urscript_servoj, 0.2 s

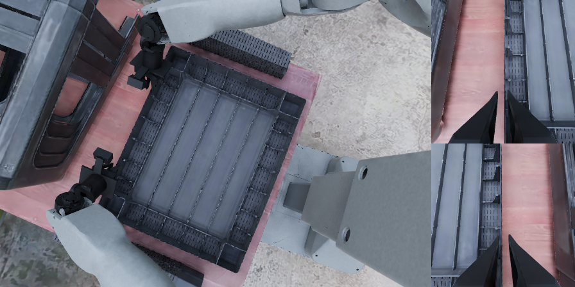R joints -48 -33 67 55 -11 -7 59, 677 -163 77, 4 54 -84, 100 -7 1, 17. L joints 49 23 -63 -44 2 0 65, 696 104 76, -3 -54 -84, -100 7 -1, 18. Camera 397 37 967, 4 -11 -99, -95 -32 -1
servoj([-0.8291, -0.5780, 1.1624, 0.9564, -0.1852, -0.1190, 1.0219]) # right
rq_move(206) # right
servoj([0.8605, 0.3949, -1.1023, -0.7658, 0.0393, -0.0055, 1.1279]) # left
rq_move(205) # left

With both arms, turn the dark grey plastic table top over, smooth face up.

servoj([-0.8241, -0.5693, 1.1648, 0.9395, -0.1854, -0.1133, 1.0199]) # right
rq_move(205) # right
servoj([0.8559, 0.3823, -1.1050, -0.7443, 0.0384, -0.0171, 1.1222]) # left
rq_move(206) # left
